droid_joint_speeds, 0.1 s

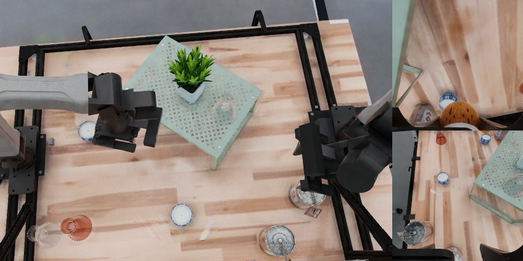R joints 44 61 61 -59 28 39, -118 -257 250, 3 65 -76, 100 -5 -1, 74. L joints 1 102 85 -78 0 17, 30 200 155, 0 8 -100, -97 22 2, 60. Camera -267 -17 993, 32 -2 -95, -5 -100 0

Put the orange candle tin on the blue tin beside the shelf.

[0.00, 0.00, 0.00, 0.00, 0.00, 0.00, 0.00, -0.52, 0.26, 0.15, 0.09, -0.04, 0.57, 0.27]
